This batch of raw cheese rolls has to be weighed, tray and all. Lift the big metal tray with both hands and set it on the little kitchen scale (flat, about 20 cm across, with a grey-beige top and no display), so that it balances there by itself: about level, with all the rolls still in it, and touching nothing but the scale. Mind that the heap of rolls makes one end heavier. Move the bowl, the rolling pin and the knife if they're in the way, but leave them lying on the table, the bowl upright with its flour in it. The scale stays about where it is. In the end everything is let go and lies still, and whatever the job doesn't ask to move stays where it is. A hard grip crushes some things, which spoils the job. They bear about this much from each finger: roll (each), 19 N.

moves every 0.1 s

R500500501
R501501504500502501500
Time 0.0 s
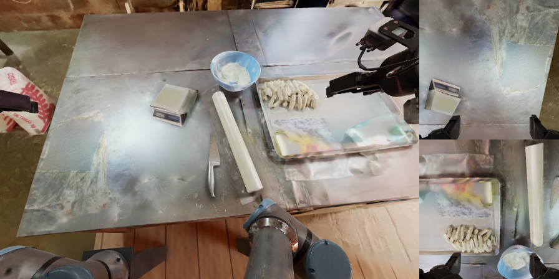C563 R583584325497589546400500494088 L399584309498589546400501493087

R502503509499504502500
R503504515499506504500
R504507522498509506500
R505509529498512507500
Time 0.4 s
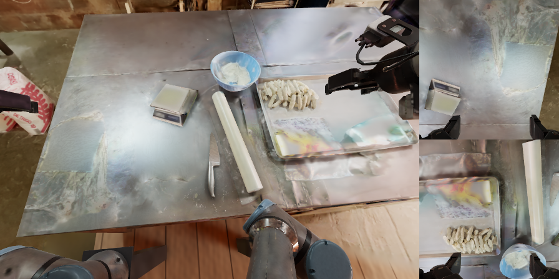C563 R584586328496589546400496498088 L399584309498589546400501493087

R505512536497515509500
R504515543497517510500
R503519549496519511500
R500524554496521512500
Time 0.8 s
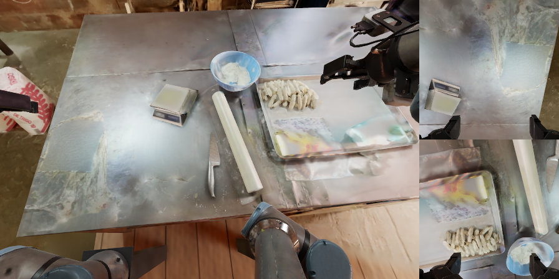C563 R585589338495590544401488512088 L399584309498589546400501493087

R497528559495523513500
R493533563495525513500
R488538567495526514500
R483544569494528514500
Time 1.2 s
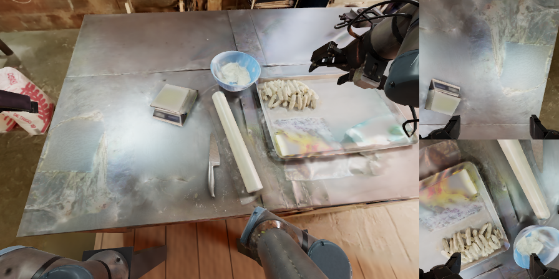C563 R584597352493591541408478532088 L399584309498589546400501493087

R478549570494528514500
R472554570494529514500
R467558569494529513500
R462561567494529513500
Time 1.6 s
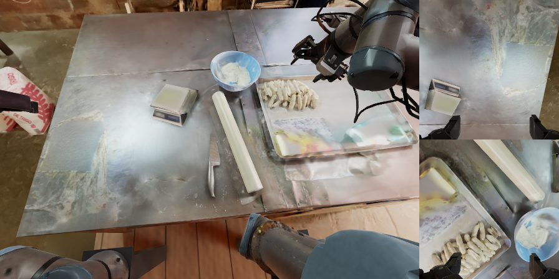C563 R578610369492592538421471554088 L399584309498589546400501493087

R458564563494529512500
R454567559494528512500
R451568555494528511500
R449568550495527510500
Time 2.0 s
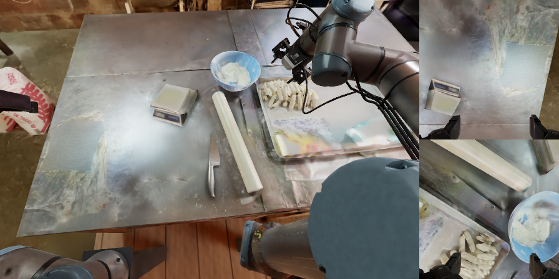C563 R568626384491593535440467573088 L399584309498589546400501493087

R449567544495526509500
R449564538496524509500
R452561532496522508500
R455556527496519507500
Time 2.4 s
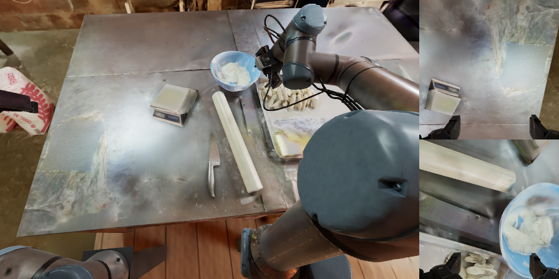C563 R556641393491594533459466585088 L399584309498589546400501493087

R459550522497517506500
R465543518497514505500
R471534514498512504500
R479525510499508503500
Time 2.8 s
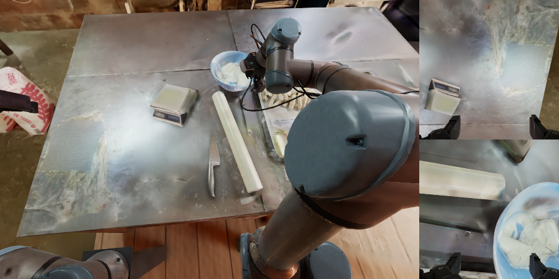C563 R547652398491594532471467590088 L399584309498589546400501493087

R487515506499505502500
R492508504500503501500
R496504502
R498502502
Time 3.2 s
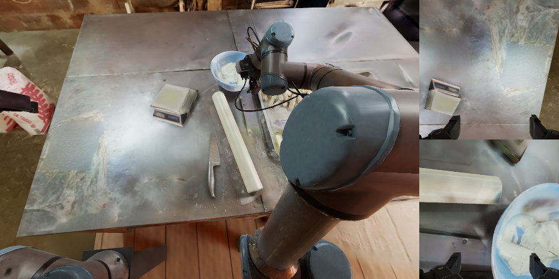C563 R545655399491594532475467591088 L399584309498589546400501493087

hold
hold
hold
hold
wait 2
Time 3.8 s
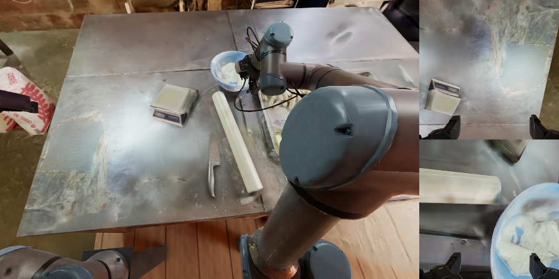C563 R545655399491594532475467591088 L399584309498589546400501493087

R500505502500500500460
R499511503500500500460
R499516505500500500460
R499520506
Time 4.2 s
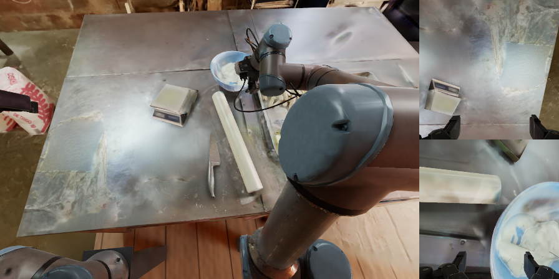C563 R544657400491594532475467591068 L399584309498589546400501493087

R499522507500500500460
R498523507500500500476
R498524508500500500489
R498524508500500500489
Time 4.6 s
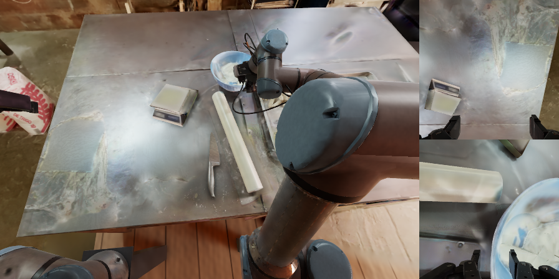C563 R544663401491594532475467591038 L399584309498589546400501493087

R498523508
R498522507
R498521507500500500494
R499519506500500500494
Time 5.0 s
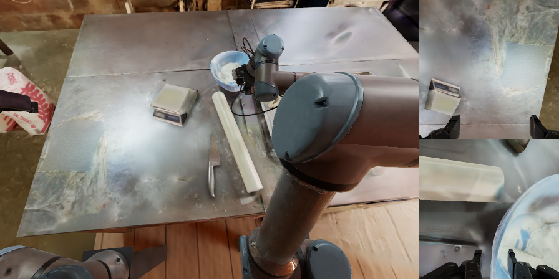C563 R544668403491594532475467591036 L399584309498589546400501493087

R499514504500500500484
R499509503500500500484
R500504501500500500478
R500501500500500500480
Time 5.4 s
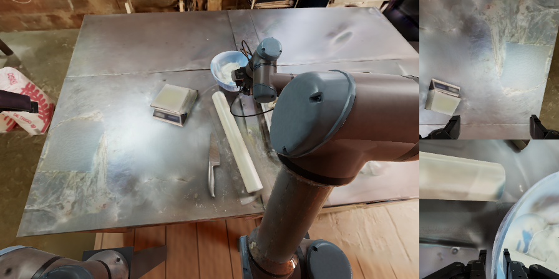C563 R543671404491594532475467591022 L399584309498589546400501493087

R500499499500500500477
R500498499500500500480
R500497498500500500487
R501495498500500500490
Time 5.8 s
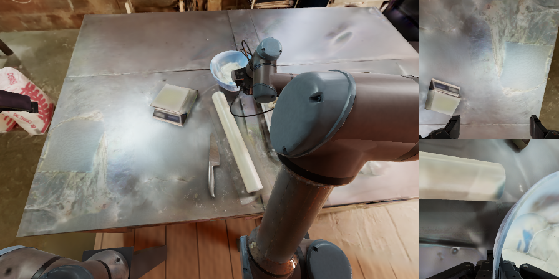C563 R544671404491594532475467591005 L399584309498589546400501493087

R500490498500500500495
R500486499
R500475500
R500464501
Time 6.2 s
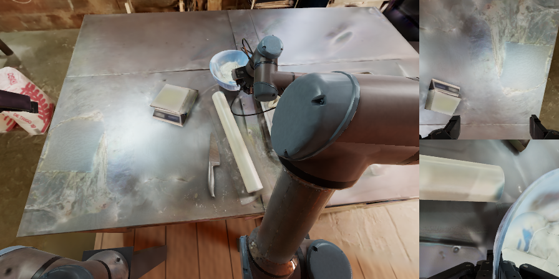C563 R543668404491594532475467591005 L399584309498589546400501493087

R500468502
R500475501
R500485501
R500491501
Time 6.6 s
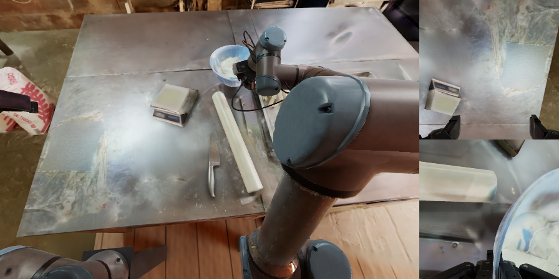C563 R544662404491594532475467591005 L399584309498589546400501493087

R500495501
R500496500
R500497500
hold
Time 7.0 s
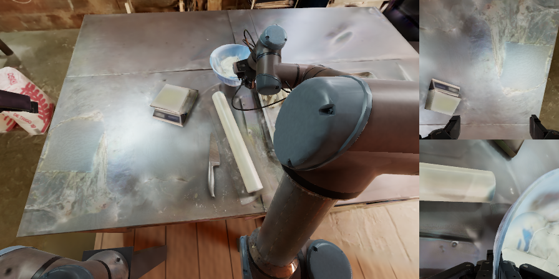C563 R544661404491594532475467591005 L399584309498589546400501493087

hold
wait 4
R499501504
R496500514
R492499529
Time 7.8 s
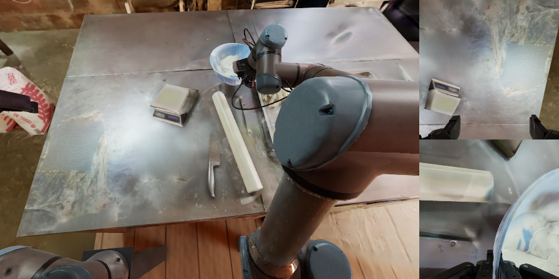C563 R543660405491594533475466591005 L399584309498589546400501493087

R486500546
R480500563
R473501576
R467503585
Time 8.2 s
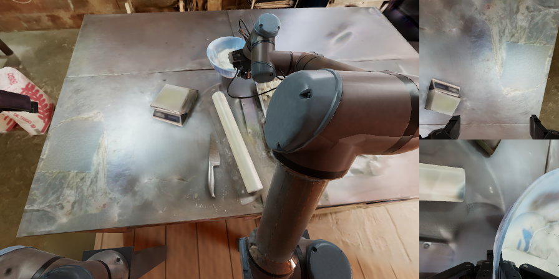C563 R539659419491594532475466591005 L399584309498589546400501493087

R461506590
R456509590
R453513586
R451515579
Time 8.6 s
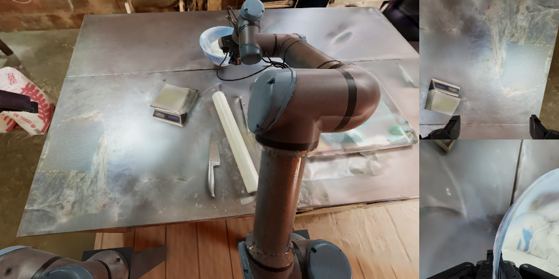C563 R529661441491594532475466591005 L399584309498589546400501493087

R451517569
R453518558
R457518546
R464517535
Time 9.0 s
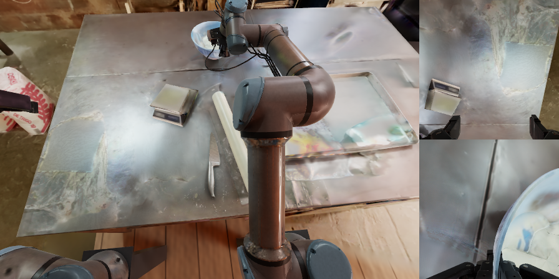C563 R518664456491594532475466591005 L399584309498589546400501493087

R473514524
R483510515
R490507508
R495505504
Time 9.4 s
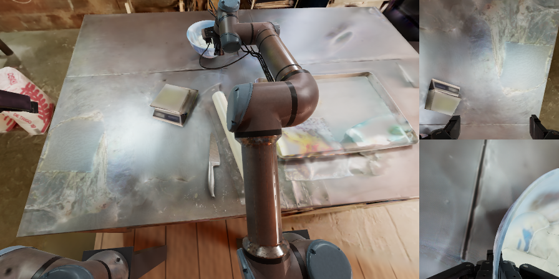C563 R513666461491594532475466591005 L399584309498589546400501493087

R497504501
R499503500
R499503500
R500503500
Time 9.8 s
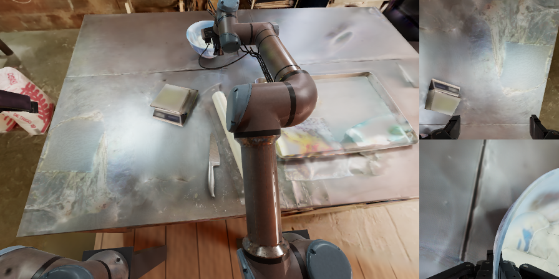C563 R513667461491594532475466591005 L399584309498589546400501493087

R500502500
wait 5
R500504500
R500508500
R500510500
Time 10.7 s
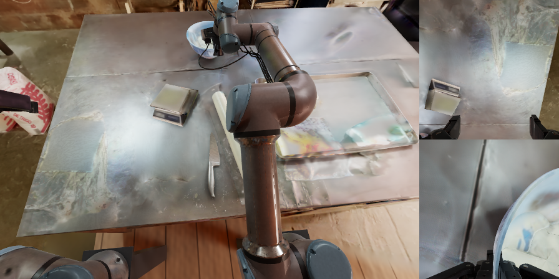C563 R513668461491594532475467591005 L399584309498589546400501493087

R500512500
R500510500500500500532
R500507500500500500532
R500504500500500500532
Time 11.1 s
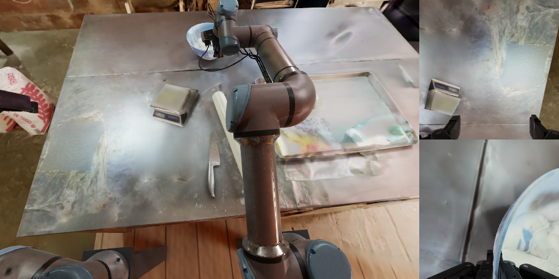C563 R513670461491594532475467591010 L399584309498589546400501493087

R500502499500500500532
R501495496499500500521
R502488494499500500506
R504464487
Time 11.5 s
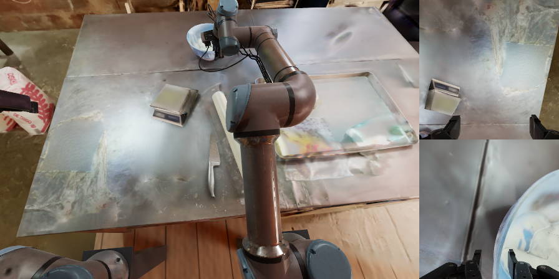C563 R513670461491594532475467591037 L399584309498589546400501493087

R506441481
R506441481
R506448483
R504464489
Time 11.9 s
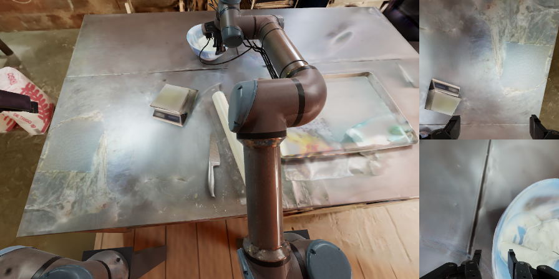C563 R514658456491595531475467591037 L399584309498589546400501493087

R503478493
R502487496
R502492498
R501495499
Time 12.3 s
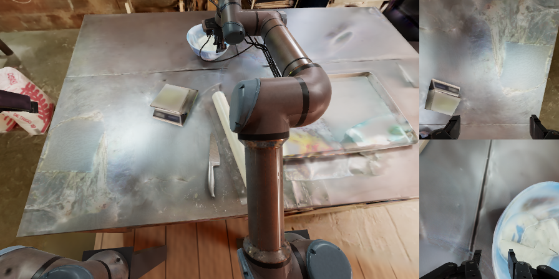C563 R514654455491595531475467591037 L399584309498589546400501493087

R501496500
R501497500
R501498500
hold
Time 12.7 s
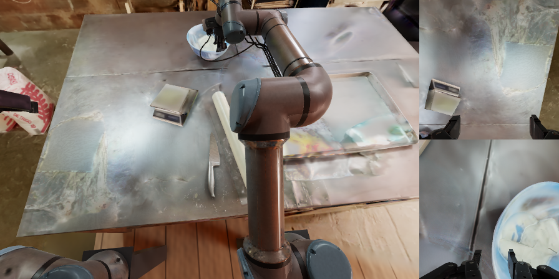C563 R514653455491595531475467591037 L399584309498589546400501493087

hold
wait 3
R503500500
R513499500500498498500
R529497499499496495500
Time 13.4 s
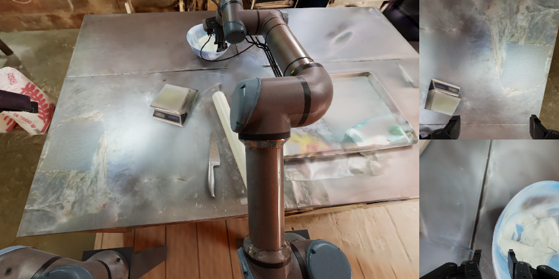C563 R515653455491595531474467591037 L399584309498589546400501493087

R548493497498493491500
R569490494497490487500
R588487490495487484500
R604485484494484482500
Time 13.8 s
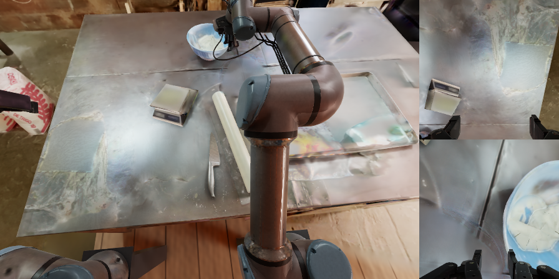C563 R530651454498596529464472589037 L399584309498589546400501493087

R618482478491481480500
R629480471489479479500
R601484475491483484500
R606482469489482483500
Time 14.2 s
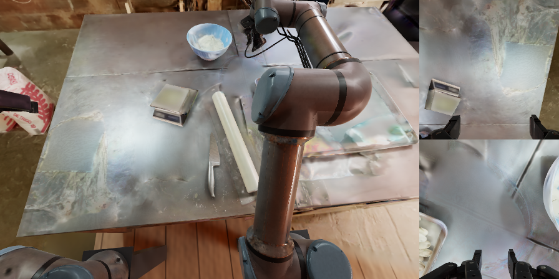C563 R558647448509597522447486584037 L399584309498589546400501493087

R610480462487480483500
R621477453484477482500
R597481460486482486500
R600479454484481487500
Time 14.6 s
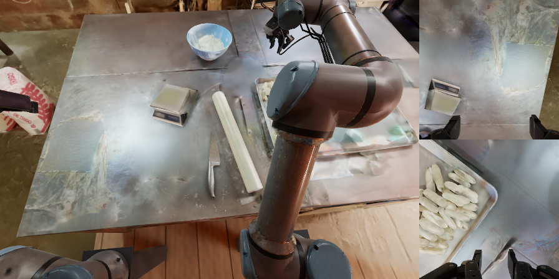C563 R584642439520597514433503574037 L399584309498589546400501493087

R601478448482480488500
R606475440480478488500
R608474433478477489500
R603474430477477490500
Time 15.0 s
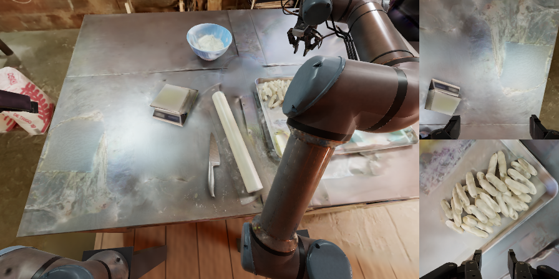C563 R609636425528596503423521560037 L399584309498589546400501493087

R594475431478478492500
R583477436479480494500
R569480443481483496500
R555483453485486497500
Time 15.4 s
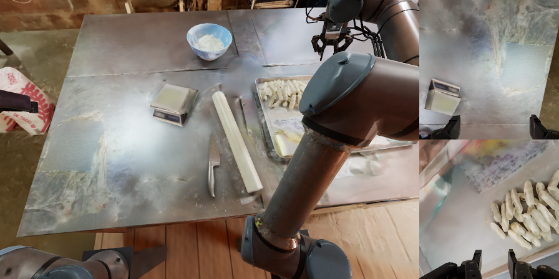C563 R629631410534594491415534541037 L399584309498589546400501493087

R539488465489490498500
R525492478493494499500
R514495487496497499500
R507497493
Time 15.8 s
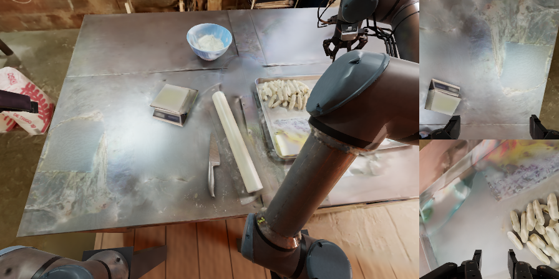C563 R637629403535593487413538533037 L399584309498589546400501493087

R503499497
R502499498
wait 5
R502503501500499502500
R511511504500498505500
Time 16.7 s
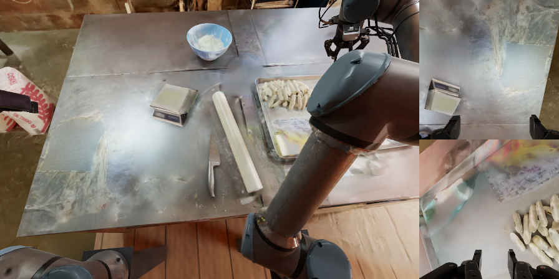C563 R638628402535592486413538532037 L399584309498589546400501493087

R524522508500497511500
R541536512500496518500
R558549515502494525500
R576559517505492531500
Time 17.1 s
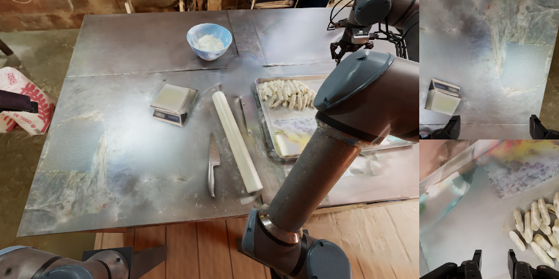C563 R646635405524596487408526529037 L399584309498589546400501493087

R592566516510490535500
R607569514516489537500
R586554510515491528500
R595552505520491528500
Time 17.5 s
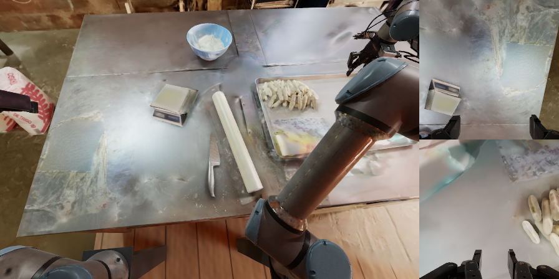C563 R669650408496600498403497523037 L399584309498589546400501493087

R605551500525491526500
R621551493531491526500
R598539492526493520500
R605536485530494518500
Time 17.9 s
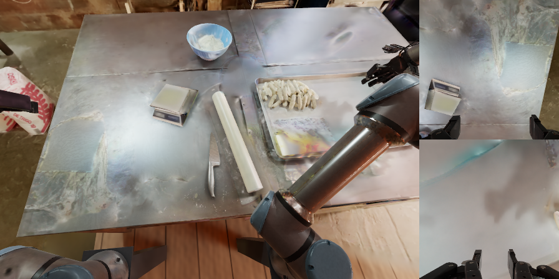C563 R694662407475595518405473512037 L399584309498589546400501493087

R609532478533495514500
R616530470536496512500
R593522474529498508500
R590519469529499505500
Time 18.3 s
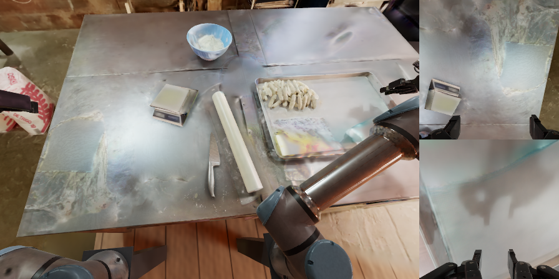C563 R719668401464584541408461500037 L399584309498589546400501493087

R582515468527500503500
R574513468525500501500
R559510473520501501500
R540507481513500500500
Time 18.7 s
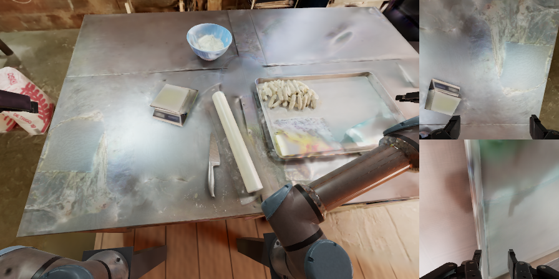C563 R737671394463573557409460492037 L399584309498589546400501493087

R523505489508500500500
R512503494504500500500
R505503498
R502502499
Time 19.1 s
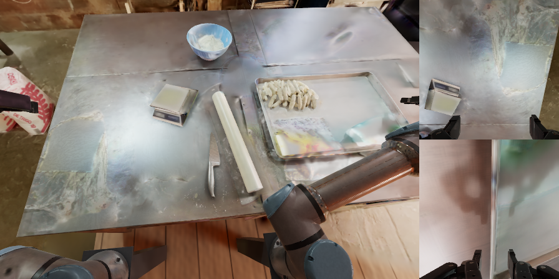C563 R741672392463571560408461490037 L399584309498589546400501493087

R501502500
hold
hold
hold
